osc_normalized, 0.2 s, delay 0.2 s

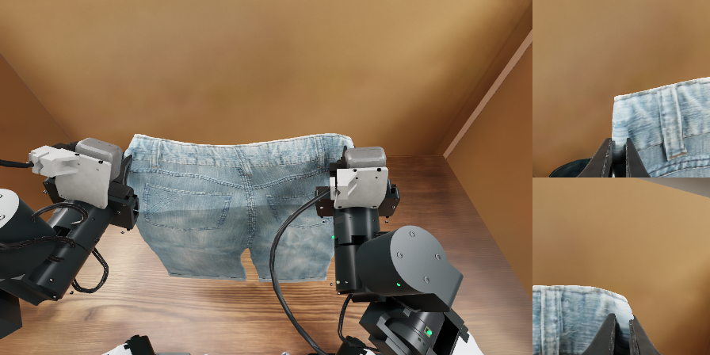R 234 -184 559, 98 -9 20, -12 -97 19, 9. L 227 157 556, 99 -12 -6, -13 -93 -33, 9. Camera -41 -67 838, 64 2 -77, 1 -100 -3

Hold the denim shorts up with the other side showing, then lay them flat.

[0.048, 0.004, -0.133, 0.009, -0.072, 0.018, 1.00, 0.071, -0.017, -0.143, -0.023, -0.073, -0.018, 1.00]
